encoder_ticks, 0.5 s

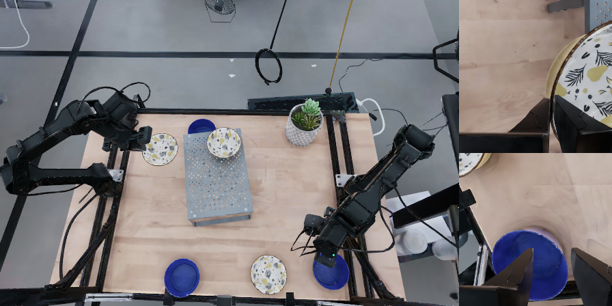R joints 52 71 49 -53 -6 72, -194 -308 125, -25 12 -96, 90 -35 -27, 29. L joints 40 58 63 -77 13 -54, 79 278 228, 1 -40 -92, 1 -92 40, 3. Camera -308 -45 1053, 42 4 -91, 4 -100 -3
2639,2853,2610,1443,1984,2862,29,2504,2702,2769,1175,2198,1434,3

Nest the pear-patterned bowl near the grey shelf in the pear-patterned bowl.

2760,2823,2512,1493,1975,2824,30,2504,2702,2769,1175,2198,1434,0
